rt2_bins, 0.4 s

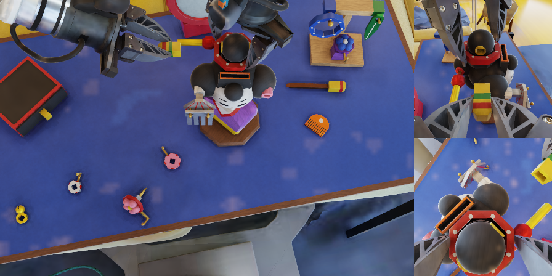R 439 -72 429, -13 22 -97, 82 57 2, 64. L 449 41 439, -12 -81 -57, -99 14 1, 17. Camera 78 31 1036, 34 -5 -94, -15 -99 0

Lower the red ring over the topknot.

0 128 127 128 128 128 128 165 128 128 128 128 128 128 255
